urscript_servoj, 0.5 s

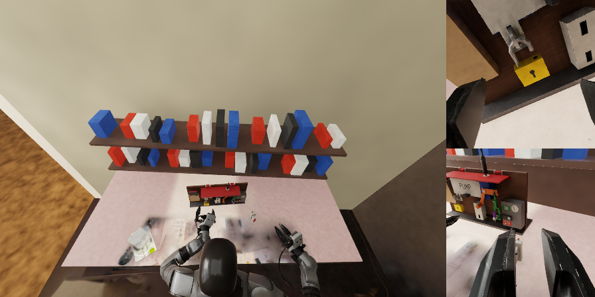R joints 43 -64 -34 -16 76 -13 43, 236 -267 184, 84 53 -4, 53 -84 0, 21. L joints -28 37 -42 -24 -26 36 55, 356 101 67, 99 5 -9, 1 -90 -43, 79. Camera -69 12 1021, 70 1 -72, 4 -100 3
servoj([0.7557, -1.1206, -0.5937, -0.2790, 1.3351, -0.2205, 0.7519]) # right
rq_move(189) # right
servoj([-0.4910, 0.6541, -0.7307, -0.4276, -0.4587, 0.6248, 0.9613]) # left
rq_move(3) # left

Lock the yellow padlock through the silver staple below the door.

rq_move(186) # right
servoj([-0.5957, 0.8230, -0.9251, -0.4701, -0.2806, 0.7816, 0.9058]) # left
rq_move(1) # left
